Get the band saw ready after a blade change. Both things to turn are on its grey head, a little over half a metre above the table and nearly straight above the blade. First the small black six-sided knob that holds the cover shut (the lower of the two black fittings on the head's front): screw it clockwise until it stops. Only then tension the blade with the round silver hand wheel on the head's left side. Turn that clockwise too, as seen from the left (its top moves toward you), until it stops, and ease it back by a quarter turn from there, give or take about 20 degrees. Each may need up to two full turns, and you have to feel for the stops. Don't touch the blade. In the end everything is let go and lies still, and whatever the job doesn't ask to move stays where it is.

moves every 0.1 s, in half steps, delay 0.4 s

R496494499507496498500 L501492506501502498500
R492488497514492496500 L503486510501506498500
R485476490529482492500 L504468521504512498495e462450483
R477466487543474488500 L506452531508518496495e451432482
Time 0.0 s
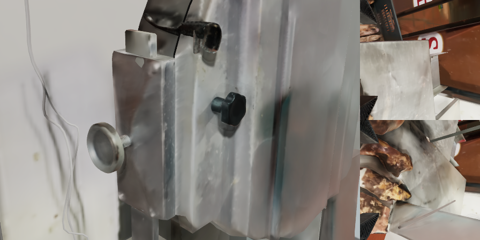C521 R585641372426559531537498593108e652647288 L453642272452559565580499560108e478644167

R468452482559464480494 L505434539508524496491
R459440478573456476494 L506420551509528495493
R453432476584454472490 L504408557514530496490
R449426475589452468492e509492502 L505406558515532494493
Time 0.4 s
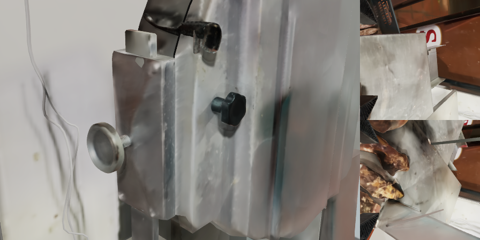C521 R581634370425556535520469593108e651648284 L456634278463558573586493550105e470635167

R447422476594452465491e517486534 L507406559515532494490
R451422479595454460494 L507404559515532497493
R449418477595458460492 L507404559515532497490
R446414478598460460494 L510404561518532494493
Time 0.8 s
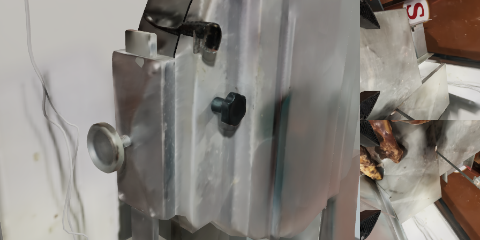C521 R572620366423549541485423562099e651647283 L459619288482553583594484530095e461624172

R446412478598462457491 L513402561518532494490
R446412478599464456494 L513404561518532494493
R446410478600466451491 L511402560519532495490
R447410476601468450494 L514402560521532493493e487464594
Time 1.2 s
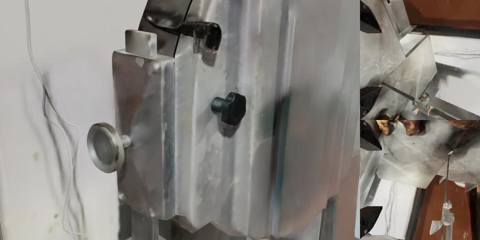C521 R561604361422540548449415489090e655641298 L461600300506543590597478504085e452617186

R444408474599472449491 L517398559522532492490e495460587
R444408474599476449494 L514404557519530495493
R444408471600478444491 L518404558521532493492
R444408471599480443494 L518400555522530492495
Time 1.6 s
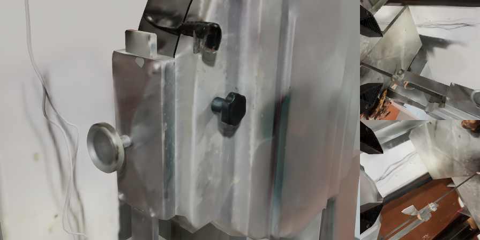C521 R550587356422531554438469428080e655621324 L464581313531530590594474477075e448613208

R444408471599482443491 L518404555522530492500e497432520
R444410468598486440494 L517414556519528495500e499426520
R444410468597490439500 L503438548512518497500
R442410467595492438500 L509446540511516496500
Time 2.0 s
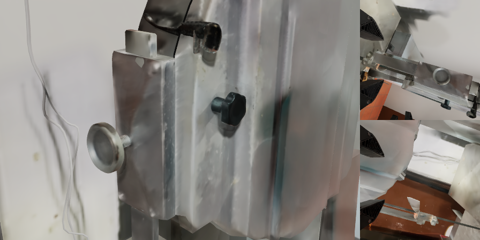C521 R538570352423521561454549426071e646586341 L467562325552514584584475452066e448604224

R444420468588494440500 L507464526508512496500
R454410471601498434500e525404385 L504478518504506498500
R458406469602502433500e543412365 L501488508
R461408462604504427500e553416343 L502494504
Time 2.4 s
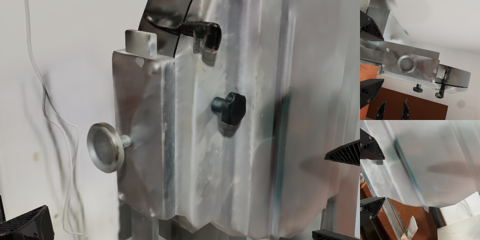C521 R526553347424511565493597476066e632552339 L470546335567501574572478435065e449593230

R477426464595508432500e552430350 L500498500
R496446476581512439500e550446363
R512470492558514456500e538468400
R521488506530514478500e522486443
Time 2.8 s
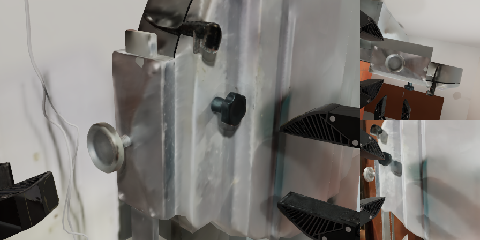C521 R517542344423503564512599509066e633541326 L470544336568500573571479433065e450590232

R512498507507506495500
hold
hold
hold
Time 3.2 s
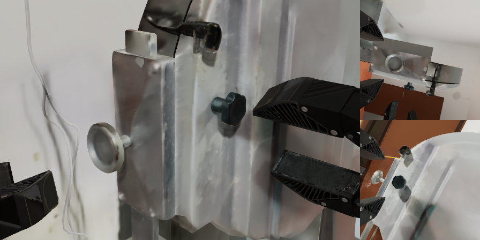C521 R517536341427500569534587536066e637535314 L470544336569500573571479433065e450590232

hold
R499498504500500500494
R497498508501502498494
R492496517502502497491
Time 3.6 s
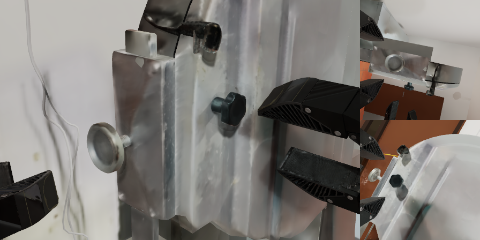C521 R517536341427500569535586536066e638535313 L470544336568500573571479433065e450590232

R489496524505502497494
R485498534504504495492
R479498537505504494494e485484483
R480500535504504495492e484484485
R485500529502504497494
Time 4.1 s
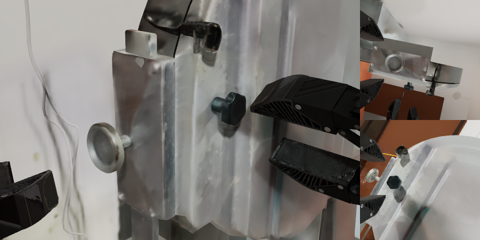C521 R516535344428500569536585538057e637534312 L470544336568500573571479433065e450590232

R486500517501502498487
R490504513498500499489
R493502505497500500472
R498502503497500500477
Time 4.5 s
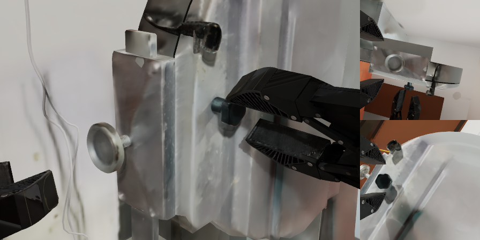C521 R512534351429499571539583540048e635532310 L470544336568500573571479433065e450590232

R497502500500500500484
R499504502500500500489
R499504502500500500488
R499504502500500500488
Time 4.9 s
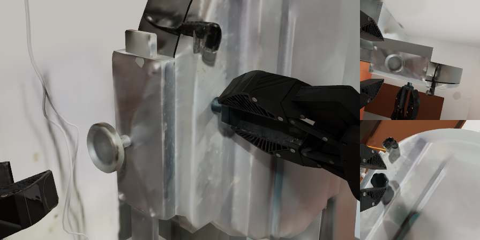C521 R511534352429500571539583539029e633531311 L470544336568500573571479433065e450590232

R499504502
R499504502
hold
hold
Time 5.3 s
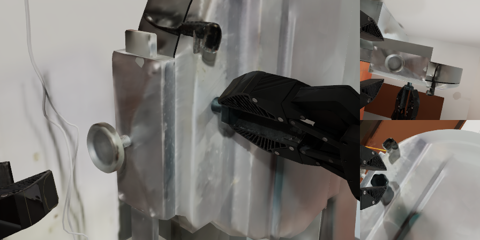C521 R511534352429499571539583539029e633531311 L470544336568500573571479433065e450590232

R494502495488498508490
R489502489478496518490
R490500490463496534490
R490498490451496546490
R492498494454496545490e453514560
R496498499458498541490e468508534
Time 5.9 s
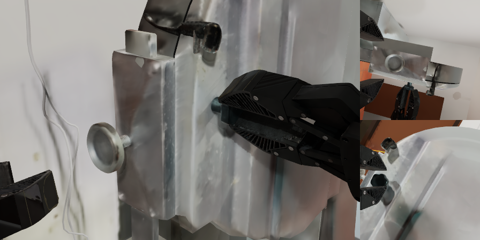C521 R511534352430500571533589532029e630532315 L470544336568500573571479433065e450590232

R499498507458502541490
R503500512458504541490
R503502512452502548490
R503504512445502556490e539524508
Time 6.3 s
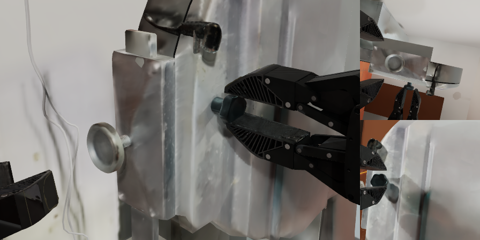C521 R511534352429500571502600501029e624535326 L470544336568500573571479433065e450590232

R501504511441502558490e542532515
R503506510440502557490
R501506508440500557490
R501508506441500558490
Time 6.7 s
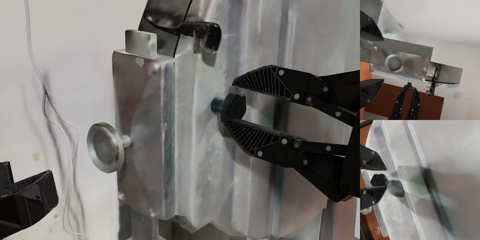C521 R511535352429500571467588466029e624539331 L470544336568500573571479433065e450590232

R499508504441502558490
R499508504443502557490
R498510503443500557490
R496510502440500557490
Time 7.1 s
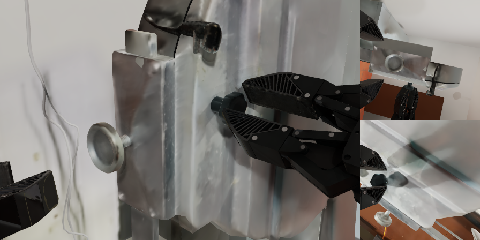C521 R511535352429500570434536434029e631549337 L470544336568500573571479433065e450590232

R494510501440500557490
R494512498441500555490
R492512497442498554490
R491512495442498554490
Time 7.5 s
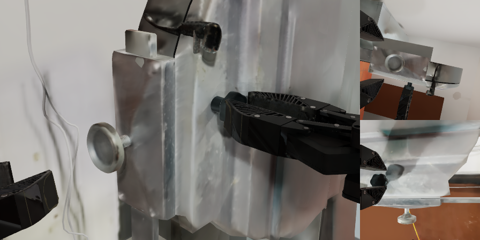C521 R510535352429500571431482430029e632557343 L470544336568500573571479433065e450590232

R492510497445500553490
R492506497446500552490
R497504500459500539490
R502500504475500526490
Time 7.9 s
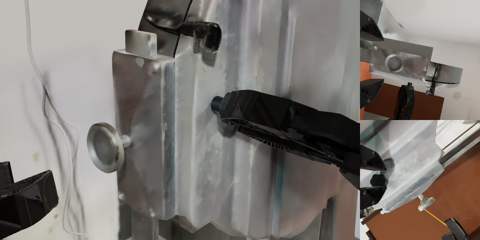C521 R510535351429500570451428451029e627558346 L470544336568500573571479433065e450590232

R502500504487500513490
R502500504495500503490
hold
hold
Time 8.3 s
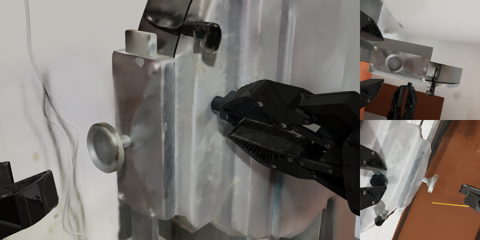C521 R510535351429500570477406476029e618554348 L470544336568500573571479433065e450590232

hold
hold
hold
hold
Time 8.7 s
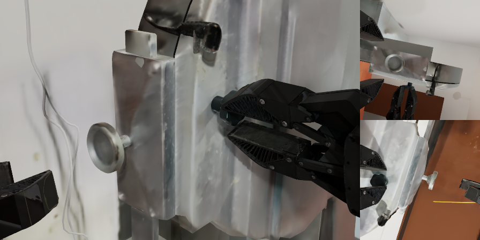C521 R510535351429500570478405478029e617554348 L470544336568500573571479433065e450590232

R500500503500502500517
R500500503501502498517
R504498501513502487521
R512492502525502479513
R515488504544502461507e557538502
R512490502557502443500e562538496
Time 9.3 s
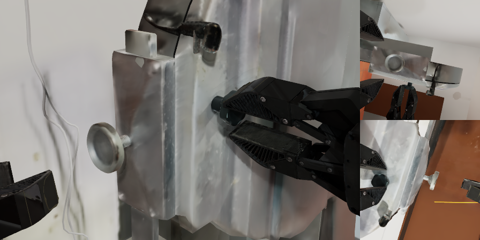C521 R510535352430500571476406476043e619555348 L470544336568500573571479433065e450590232

R510490500569502432500
R505484497573500430500
R506488499550502453500
R504490501553502450500
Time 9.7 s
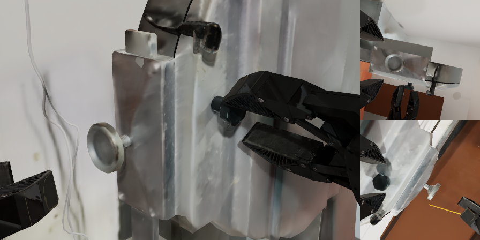C521 R511535352430500571452426453052e625558347 L470544336568500573571479433065e450590232

R501494498538500461500
R501490498548502452500
R497498495573502427500
R499492494583502421500
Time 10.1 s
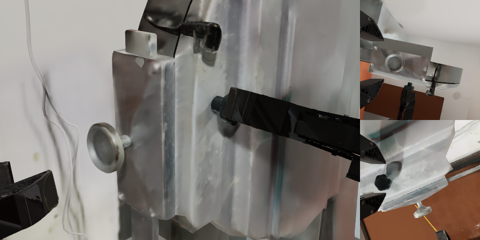C521 R512534352430500571430479431052e631557344 L470544336568500573571479433065e450590232

R501490496583500421500
R499492494582500419500
R501494493582502422500
R499494489580500425500
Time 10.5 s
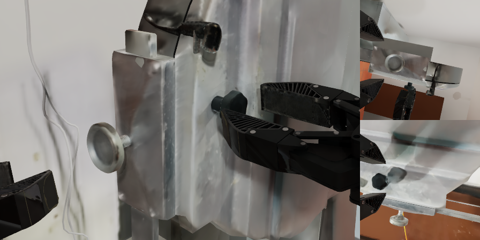C521 R511535351430500571435540436052e629549338 L470544336568500573571479433065e450590232

R501502496567500435500
R503512502555502444500
R505514509551504446500e532484459
R510510516554504441500e573476415
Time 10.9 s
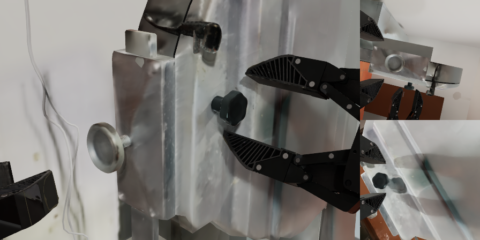C521 R512534351430500571478595478052e624538330 L470544336568500573571479433065e450590232

R519500518565506434500e592476381
R525498517571508426500e588478363
R526500515572508425500e572484358
R525498517569508432500e550490366
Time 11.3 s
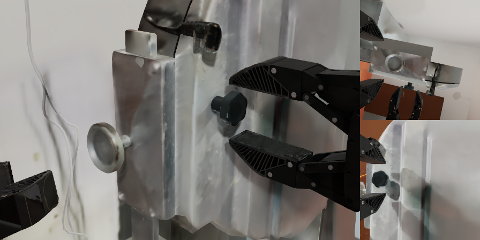C521 R510535352429501571512599511052e624534322 L470544336568500573571479433065e450590232

R519494515560506443500
R508494509555504447500
R501492506542502459488e488490393
R496494502531500471488e479492401
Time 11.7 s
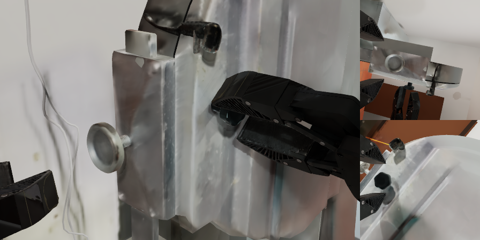C521 R511535352430501571555564554052e636530300 L470544336568500573571479433065e450590232

R503492502518500484468
R506494505507502495473
R502496501491500511482e494500485
R497498495480498522488e497498500
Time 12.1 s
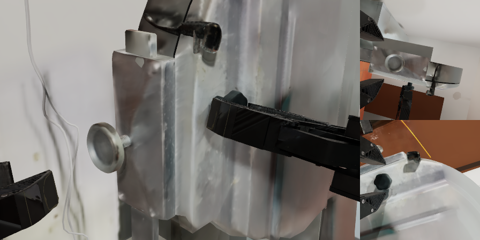C521 R510535351429501570568524569043e636529282 L470544336568500573571479433065e450590232

R496498492466498537488
R493498489450498550488
R493498489444496555490
R492498488443496557490
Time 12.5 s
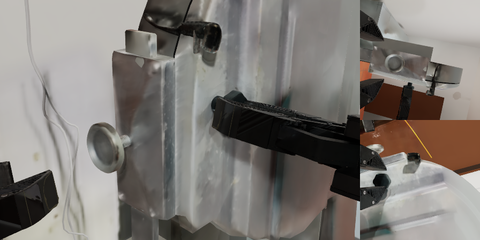C521 R510535352429501571567533567029e635528280 L470544336568500573571479433065e450590232

R494496488441498558490
R496494489441498558490
R498494493446500552490e482504555
R498494499451500546490e487504536
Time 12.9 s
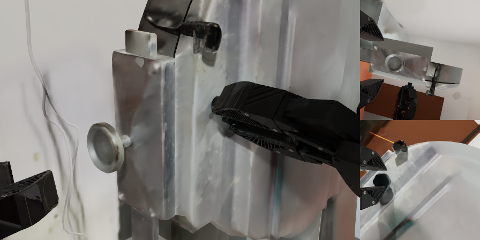C521 R510535351429501570543580543029e635528294 L470544336568500573571479433065e450590232

R502496507456502542490
R509498515461506540490
R510500516456506546490
R511502519448504553490
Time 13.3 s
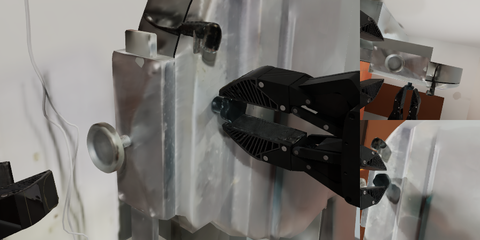C521 R510534351429501570502600500029e632530308 L470544336568500573571479433065e450590232

R508506516443504557490
R507508513441504558490
R506510512440502557490
R505510509440502557490
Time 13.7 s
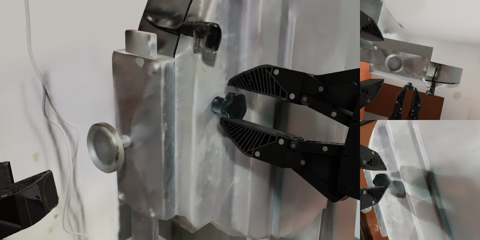C521 R510534351429500570471591470029e633533314 L470544336568500573571479433065e450590232

R504512508441502555490
R502514507443502557490
R502514504440502557490
R499516502438502556490
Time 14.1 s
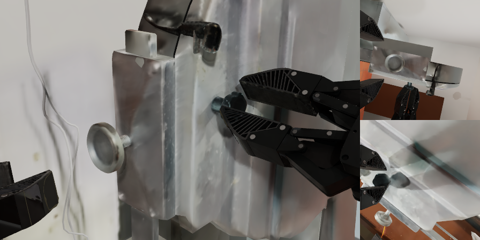C521 R510534352429500570438547437029e637541324 L470544336568500573571479433065e450590232

R497516500441500555490e485536544
R494514498441500555487e476526540
R500500500500500500486
R500500500500500500486
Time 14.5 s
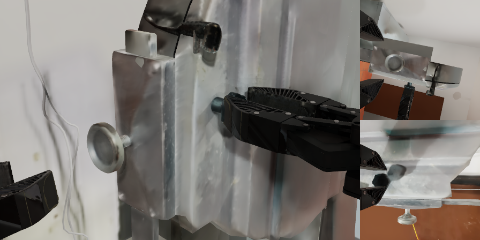C521 R510534352429500571430486430031e638550334 L470544336568500573571479433065e450590232

R503498502486500514490
R502500501495500506490
R503500500500500500514 L505500504
R503500500500502500512 L509500507
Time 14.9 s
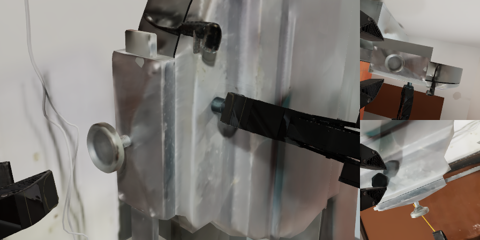C521 R510535352429501571436459436031e636554338 L470544336568500573571479433065e450590232

R508500493501502498515 L524498519500504500500
R512500484503500500509 L533496526
R530498468502500501512 L541496535500504500500
R545498456500500500508 L549496538
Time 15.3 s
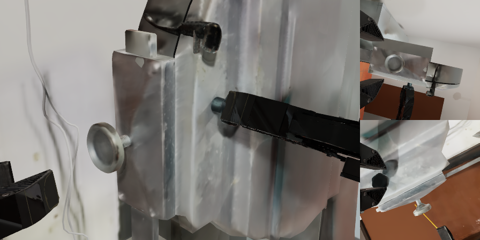C521 R511535352429501571437455437041e636555339 L472544338569500573571479433065e451590234

R548492449502498501507 L544498538
R548492449 L538498530
R535494462 L522498520501502498487
R523494475 L514498514501502498487
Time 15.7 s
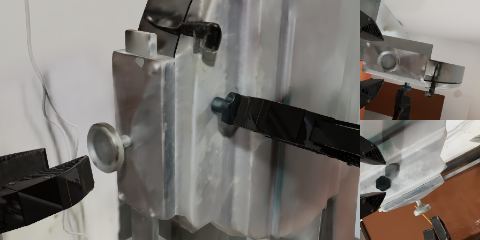C521 R516535347430502571436455438053e638556338 L479543344570500572570479432065e453589238

R511498489 L505502507500500500470e498492496
R504498495 L502502504502500501476e495490491
L496502499500500503484
L500500497500502500488
